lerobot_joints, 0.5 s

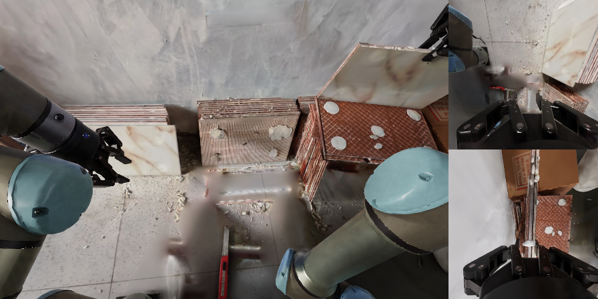R joints 54 -70 40 -71 -86 244, 597 -560 534, 18 -5 -98, -97 16 -19, 36. L joints 72 -112 102 -85 -108 72, 350 256 401, 0 -31 -95, 100 0 0, 46. Camera 128 49 869, 49 -7 -87, -8 -100 4
{"right_j1.pos": 53.9, "right_j2.pos": -70.2, "right_j3.pos": 39.8, "right_j4.pos": -70.5, "right_j5.pos": -86.1, "right_j6.pos": 244.4, "right_grip.pos": 41, "left_j1.pos": 72.5, "left_j2.pos": -112.0, "left_j3.pos": 101.6, "left_j4.pos": -85.4, "left_j5.pos": -107.5, "left_j6.pos": 72.4, "left_grip.pos": 52}

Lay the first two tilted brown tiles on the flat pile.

{"right_j1.pos": 45.5, "right_j2.pos": -91.8, "right_j3.pos": 76.4, "right_j4.pos": -97.8, "right_j5.pos": -74.4, "right_j6.pos": 238.2, "right_grip.pos": 52, "left_j1.pos": 72.5, "left_j2.pos": -112.0, "left_j3.pos": 101.6, "left_j4.pos": -85.4, "left_j5.pos": -107.5, "left_j6.pos": 72.4, "left_grip.pos": 53}
